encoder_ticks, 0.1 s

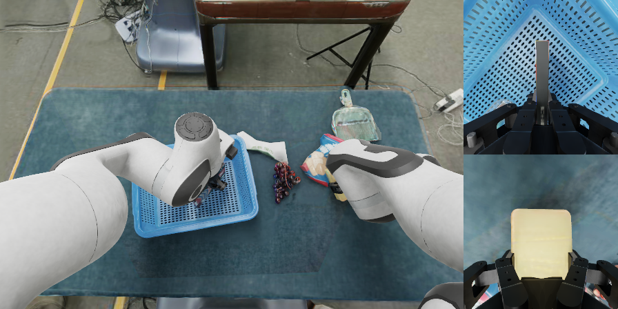R joints -10 19 1 -138 50 167 49, 518 -345 47, 27 15 -95, -49 87 0, 57. L joints 0 14 -21 -134 10 146 -39, 482 64 94, 0 1 -100, -57 -82 -1, 7. Camera 234 -24 853, 41 3 -91, 4 -100 -1
1938,2261,2061,474,2619,3944,2605,57,2045,2203,1814,527,2160,3709,1608,7

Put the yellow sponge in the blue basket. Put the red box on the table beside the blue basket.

1979,2174,2003,444,2499,3888,2721,16,2059,2107,1794,548,2080,3598,1663,0
